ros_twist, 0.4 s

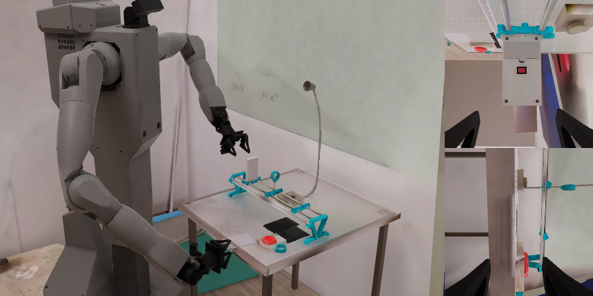R 501 -149 4, 33 95 -1, 1 1 100, 48. L 411 290 208, 69 -51 -51, 59 81 0, 72. Camera 994 -1602 950, -31 89 -34, 94 33 0

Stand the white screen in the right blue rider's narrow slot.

right_twist: {linear: {x: 0.001, y: -0.005, z: 0.001}, angular: {x: 0.00, y: 0.00, z: 0.01}}
right_gripper: {position: 0.033}
left_twist: {linear: {x: -0.021, y: 0.019, z: 0.030}, angular: {x: 0.00, y: 0.00, z: 0.00}}
left_gripper: {position: 0.073}
